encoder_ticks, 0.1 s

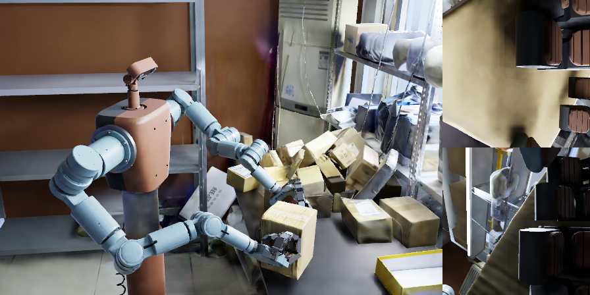R joints 140 -82 34 70 26 -45 -9, 614 -168 225, 33 65 69, -33 -60 73, 0, tips -71 -84 97, -67 -95 101, -40 -87 80, -14 -82 62, 5 -90 45. L joints -145 -110 -64 41 20 -60 46, 626 9 201, 21 -98 4, 44 6 -89, 37, tips -76 81 103, -74 120 111, -56 144 113, -12 82 61, 8 91 51. Torso joints 186. Base. Head 0 50. Camera 742 -1421 966, -26 90 -34, 96 28 0
3640,1115,2430,2841,2343,1533,1948,0,-71,-84,97,-67,-95,101,-40,-87,80,-14,-82,62,5,-90,45,396,793,1319,2516,2279,1360,2577,37,-76,81,103,-74,120,111,-56,144,113,-12,82,61,8,91,51,186,0,0,2048,2048,2617

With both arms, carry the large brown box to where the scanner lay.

3640,1117,2428,2815,2356,1560,1935,0,-71,-83,97,-67,-95,101,-40,-87,80,-14,-81,62,5,-90,45,386,776,1304,2459,2310,1397,2548,37,-76,80,103,-74,120,110,-56,143,113,-12,82,61,8,91,51,186,0,0,2048,2048,2616
